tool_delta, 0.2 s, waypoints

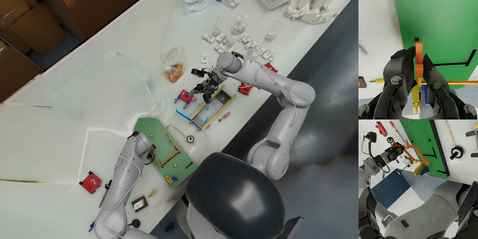R 88 927 399, -59 69 -42, 73 68 8, 119. L -160 1086 144, 7 100 1, 78 -6 63, 6. Camera 1186, 0 95 30, 100 0 0

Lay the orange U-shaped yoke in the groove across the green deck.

R500499500499500500501 L501496523508499500494
